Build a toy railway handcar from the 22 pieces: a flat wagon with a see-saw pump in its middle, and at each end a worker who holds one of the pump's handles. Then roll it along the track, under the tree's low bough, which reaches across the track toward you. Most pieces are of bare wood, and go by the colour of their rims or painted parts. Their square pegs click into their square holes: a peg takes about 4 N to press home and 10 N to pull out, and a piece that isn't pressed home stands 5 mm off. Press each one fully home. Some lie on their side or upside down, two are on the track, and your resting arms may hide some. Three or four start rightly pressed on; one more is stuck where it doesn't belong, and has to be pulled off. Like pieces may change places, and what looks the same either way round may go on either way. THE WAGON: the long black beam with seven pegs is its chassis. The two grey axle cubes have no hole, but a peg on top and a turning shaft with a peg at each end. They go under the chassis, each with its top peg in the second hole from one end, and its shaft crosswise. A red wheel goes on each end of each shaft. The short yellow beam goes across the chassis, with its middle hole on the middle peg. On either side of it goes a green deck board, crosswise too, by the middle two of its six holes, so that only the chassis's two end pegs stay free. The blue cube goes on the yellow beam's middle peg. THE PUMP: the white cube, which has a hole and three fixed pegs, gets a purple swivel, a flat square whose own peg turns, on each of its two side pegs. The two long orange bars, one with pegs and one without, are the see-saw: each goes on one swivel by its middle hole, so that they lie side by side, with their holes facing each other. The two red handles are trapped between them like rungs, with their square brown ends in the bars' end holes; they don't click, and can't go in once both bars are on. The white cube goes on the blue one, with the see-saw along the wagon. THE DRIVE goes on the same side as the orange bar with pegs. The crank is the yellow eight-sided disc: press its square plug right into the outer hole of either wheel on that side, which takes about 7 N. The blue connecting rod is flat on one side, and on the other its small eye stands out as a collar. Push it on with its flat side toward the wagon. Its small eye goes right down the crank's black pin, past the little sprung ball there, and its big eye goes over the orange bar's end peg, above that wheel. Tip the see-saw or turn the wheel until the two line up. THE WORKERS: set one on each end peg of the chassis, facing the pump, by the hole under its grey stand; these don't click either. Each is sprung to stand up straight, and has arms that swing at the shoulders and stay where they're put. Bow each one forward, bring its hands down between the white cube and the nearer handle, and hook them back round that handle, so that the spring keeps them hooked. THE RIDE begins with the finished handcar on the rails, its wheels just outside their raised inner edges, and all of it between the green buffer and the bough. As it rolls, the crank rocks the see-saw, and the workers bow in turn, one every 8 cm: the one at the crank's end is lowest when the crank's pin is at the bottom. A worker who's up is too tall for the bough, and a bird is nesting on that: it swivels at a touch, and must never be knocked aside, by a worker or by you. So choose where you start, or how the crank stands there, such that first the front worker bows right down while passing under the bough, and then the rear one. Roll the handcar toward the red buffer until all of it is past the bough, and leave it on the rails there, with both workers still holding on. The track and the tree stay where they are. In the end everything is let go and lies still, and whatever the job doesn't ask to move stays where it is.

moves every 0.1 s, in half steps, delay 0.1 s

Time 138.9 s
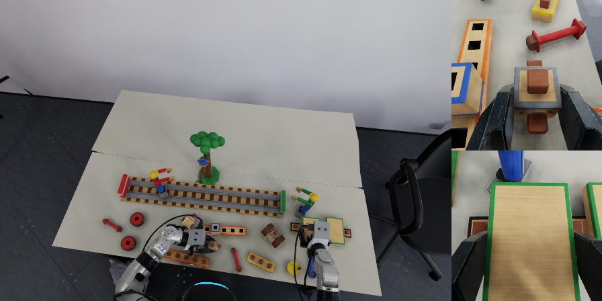C560 R580753318510568572599500486063e569721242 L492759302586550490489499401031e430731268

R499508514
R499512512500498498490
R499514512
R499514510
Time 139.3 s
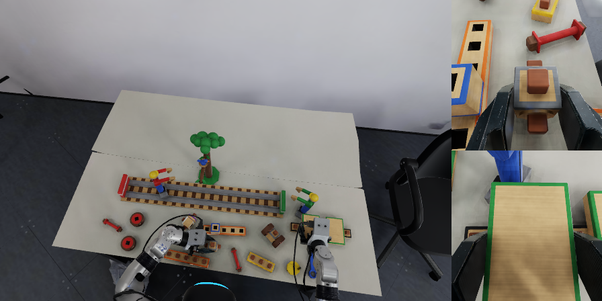C560 R580755320510568572599500486063e569722244 L492759302586549490489499401031e430731268

R497508508
R496504504
R496500502
R494500503
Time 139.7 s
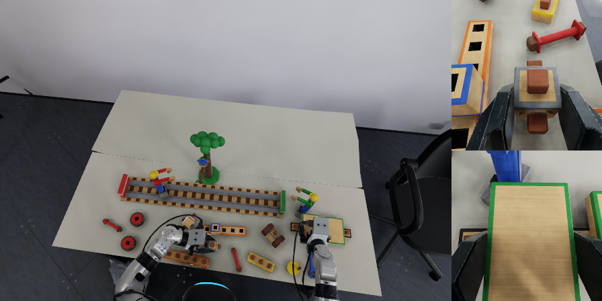C560 R581756321511568572599499486063e568722245 L492759302586549490489499401031e430731268

R494500503
R494500503
R494500503
R496498502
R496498502
R496498502
R496498502
R496498502
R496498502
R496498502
R494498503
R496498500
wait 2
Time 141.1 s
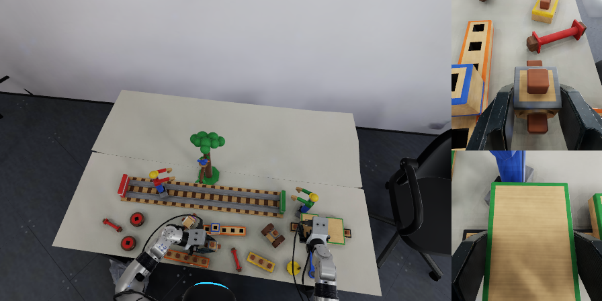C560 R580755321510568573599499487063e568722245 L492759302586549490489499401031e430731268

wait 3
R500504500
R500508500502498500490
R500510500
R500512500
R502512500
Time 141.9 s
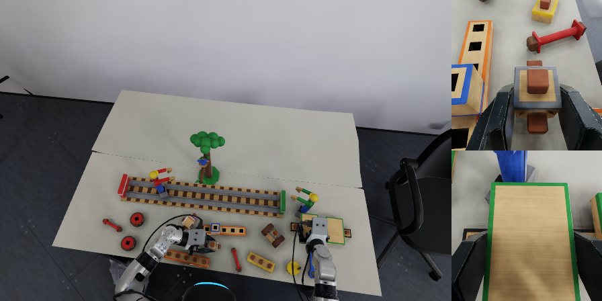C560 R580756321509568573599500488063e568723245 L492759302586549490489499401031e430731268

R502512500
R500510500
R500506498
hold
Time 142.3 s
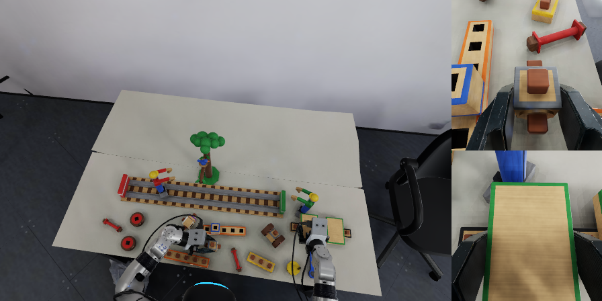C560 R580758321509568573599500488063e568723245 L492759302586549490489499401031e430731268

hold
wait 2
R499520494496500502490
R497534488492502503490
R499532488492502503490
